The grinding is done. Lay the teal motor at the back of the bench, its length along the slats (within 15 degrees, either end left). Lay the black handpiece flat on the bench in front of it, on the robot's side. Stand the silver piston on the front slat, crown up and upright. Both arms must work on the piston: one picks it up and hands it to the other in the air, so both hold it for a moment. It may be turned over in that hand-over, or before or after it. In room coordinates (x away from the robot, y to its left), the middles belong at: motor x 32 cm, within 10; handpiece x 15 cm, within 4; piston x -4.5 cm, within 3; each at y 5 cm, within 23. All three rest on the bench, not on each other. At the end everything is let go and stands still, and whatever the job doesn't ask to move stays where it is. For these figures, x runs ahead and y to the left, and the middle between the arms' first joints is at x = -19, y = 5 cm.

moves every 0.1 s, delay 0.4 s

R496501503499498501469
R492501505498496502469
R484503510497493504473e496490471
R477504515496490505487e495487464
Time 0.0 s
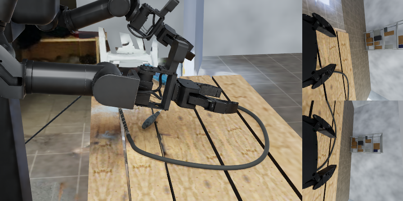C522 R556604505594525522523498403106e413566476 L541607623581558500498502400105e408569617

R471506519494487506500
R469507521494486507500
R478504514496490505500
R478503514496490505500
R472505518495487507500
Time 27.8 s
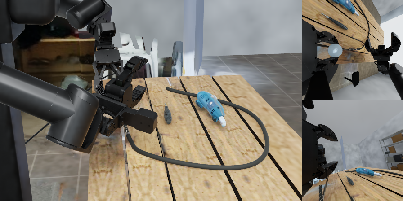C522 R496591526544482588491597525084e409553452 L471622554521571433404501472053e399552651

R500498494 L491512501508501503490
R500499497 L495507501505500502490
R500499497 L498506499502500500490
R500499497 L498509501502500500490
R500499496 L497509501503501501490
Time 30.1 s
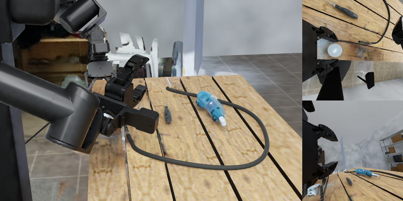C522 R497588521544482588491597525084e409551449 L462635557512589456403501475077e407559644

hold
L500494502
L499488503
L499475505
L498466508
L500461507
L499461507
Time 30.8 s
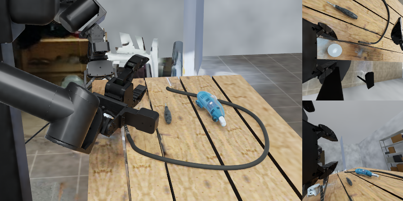C522 R497588521544482588491597525084e409551449 L462634557512589456403501474085e407559645

L500471505
L500481503
L500491503
L501496501
Le497501498
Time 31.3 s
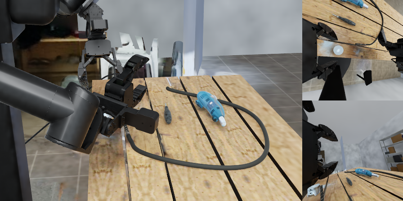C522 R497588521544482588491597525084e409551449 L461618560512589456403500474085e410557649

Le496501498
L498501500
hold
hold
hold
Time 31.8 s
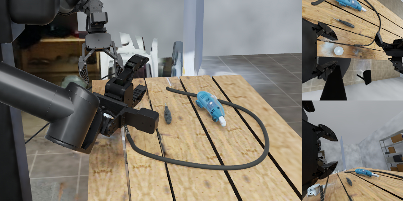C522 R497588521544482588491597525084e409551449 L461614561512589456403501475085e411556650

hold
hold
hold
hold
hold
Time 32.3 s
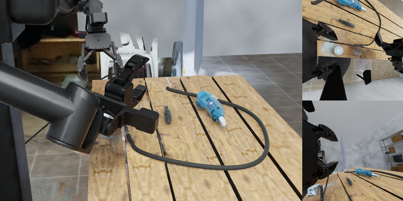C522 R497588521544482588491597525084e409551449 L461614561512589456403501475085e410557649

hold
hold
hold
hold
hold
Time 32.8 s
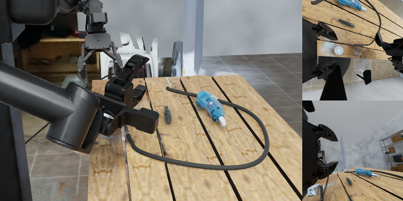C522 R497588521544482588491597525084e409551449 L461614561512589456403501475085e410557649

done
